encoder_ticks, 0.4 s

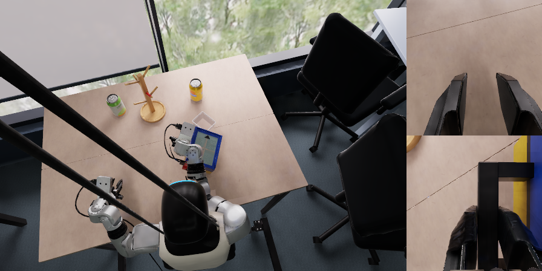R joints -77 27 -37 18 39 65 -74, 380 25 94, 55 7 -83, -32 -90 -29, 16. L joints -6 30 45 -40 19 74 -76, 239 289 100, 82 -16 -54, -19 -98 1, 27. Camera -87 -39 1041, 46 -3 -89, -11 -99 -2
1174,2358,1626,2257,2494,2792,1204,16,1985,2394,2560,1595,2266,2895,1180,27

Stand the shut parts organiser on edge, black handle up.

1130,2344,1434,2108,2737,2963,1183,0,1985,2394,2560,1595,2266,2895,1180,27
